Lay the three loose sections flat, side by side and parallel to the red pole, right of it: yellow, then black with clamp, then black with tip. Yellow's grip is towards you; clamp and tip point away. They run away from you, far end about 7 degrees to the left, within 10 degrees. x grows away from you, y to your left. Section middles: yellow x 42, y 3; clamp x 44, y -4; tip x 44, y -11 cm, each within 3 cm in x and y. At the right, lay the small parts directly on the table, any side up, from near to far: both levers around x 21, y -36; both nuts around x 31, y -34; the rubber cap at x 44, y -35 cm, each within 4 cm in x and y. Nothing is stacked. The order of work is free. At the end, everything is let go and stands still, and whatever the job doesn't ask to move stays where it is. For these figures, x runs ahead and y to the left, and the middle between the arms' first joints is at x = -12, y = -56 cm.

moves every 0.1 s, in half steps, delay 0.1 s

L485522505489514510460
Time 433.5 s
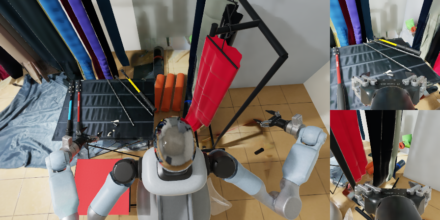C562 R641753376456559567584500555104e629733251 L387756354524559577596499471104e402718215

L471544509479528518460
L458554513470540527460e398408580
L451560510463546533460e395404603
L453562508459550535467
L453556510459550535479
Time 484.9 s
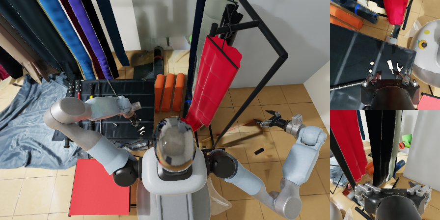C562 R641753376456559567584500555104e629733251 L440787375514599503522499403038e400646323

L380486524502562502500
L374494525500562502500
L374494525500562500500e462534490
L383496526500552500500e458540491
L394498524502542500500
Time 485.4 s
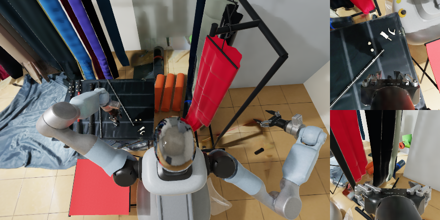C562 R641753376456559567584500555104e629733251 L410785380514599495465500406038e394649318

L418498520502530502500
L437498512500518502500
L466500506500510500500
L486500502e489512496
Le491508497
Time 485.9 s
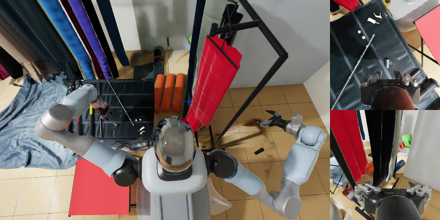C562 R641753376456559567584500555104e629733251 L397784383512599493450500413038e389653317

hold
hold
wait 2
L508520497
L515540491
L524562486
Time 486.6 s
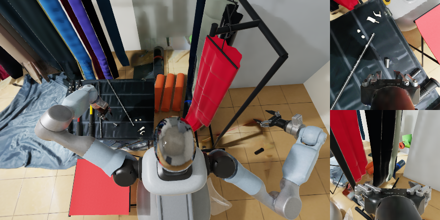C562 R641753376456559567584500555104e629733251 L398787383512599494450501413038e388655318

L524574484
L520570485
L514560488e487538520
L509542492e488532512
L507530495
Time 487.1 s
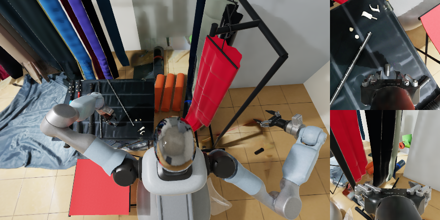C562 R641753376456559567584500555104e629733251 L402804380512599493450500413038e387662324

L504514499500500500462
L502504502498500500462
L502500502500500500474
L500500502500500500485
L500500500500500500485
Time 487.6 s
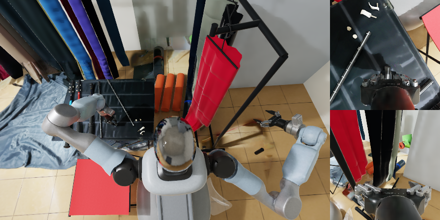C562 R641753376456559567584500555104e629733251 L402805380512599493450500413017e387663324

L502500500500500500485
L502486500
L500470500
L500448502
L500434500
L502444502e492482463
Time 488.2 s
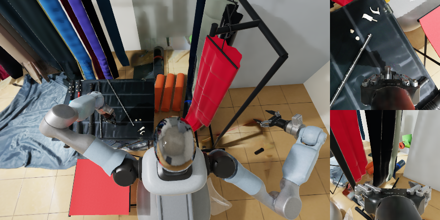C562 R641753376456559567584500555104e629733251 L402798380512599493450499413017e387661322

L502458500e491490471
L504480499
L502492502
hold
hold
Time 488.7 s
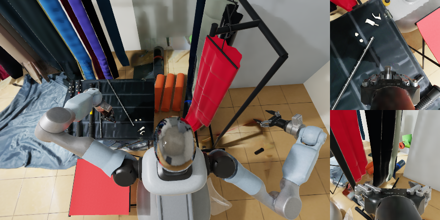C562 R641753376456559567584500555104e629733251 L402791381512599493450500413017e387658319

L519500517500492500490
L538500536500486500490
L562500567500472500490
L577502585500458500490
L587502595500450502490
L591502598500446502490
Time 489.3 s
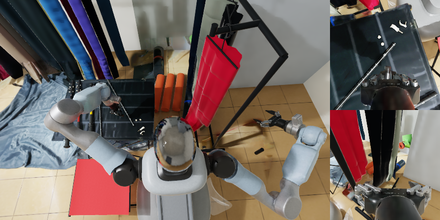C562 R641753376456559567584500555104e629733251 L419791397514599497481500402017e395659331

L592504602500446502490e542530570
L592504602500448500490e542538568
L584520589502460498490
L570534580502472502490
L540552546500484502490
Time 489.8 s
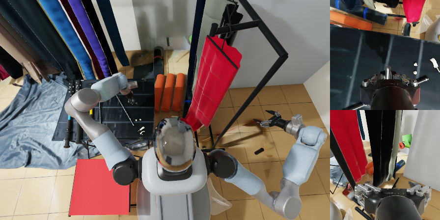C562 R641753376456559567584500555104e629733251 L441795420514599502523499403017e405666347

L520562525
L503552508
L503538504
L503516506502500500515
L501504504502500500515
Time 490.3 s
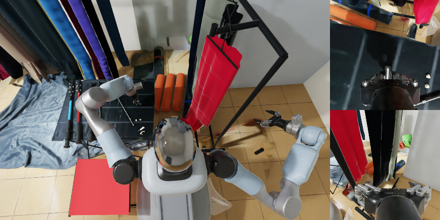C562 R641753376456559567584500555104e629733251 L443805423513599503525500403018e410674353

L502498502500500500513
L502498502500500500505
hold
hold
hold
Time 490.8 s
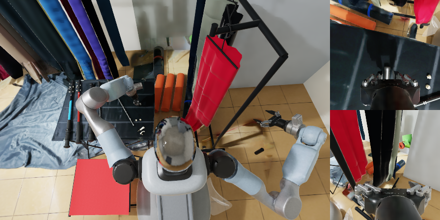C562 R641753376456559567584500555104e629733251 L443805423513599503525500403031e408673352

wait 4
L498474500500498500500
L498448500502494500500
L486434502506464497505
L474436500509436494505
L461450498509430494500
L461464496509432494500e464474451
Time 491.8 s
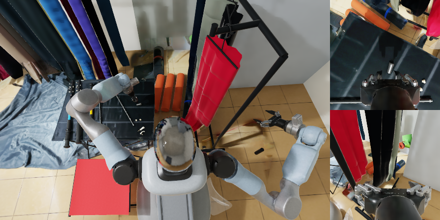C562 R641753376456559567584500555104e629733251 L439792424512598513555504417035e402668345

L459478497510430496500e490460465
L448486494510430498500
L444494493508430499500
L446498493508430497500e497478480
L453496498510430496500e511470490
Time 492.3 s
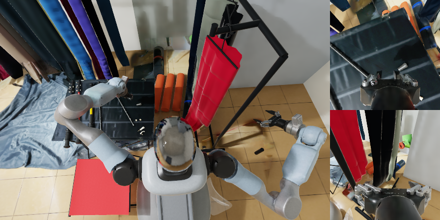C562 R641753376456559567584500555104e629733251 L426787425502596528597504477035e396663336

L443496497510430498500
L440502496510430496500
L439502496510430496500
L437500496508438499500
L439500498506446497500e416602467
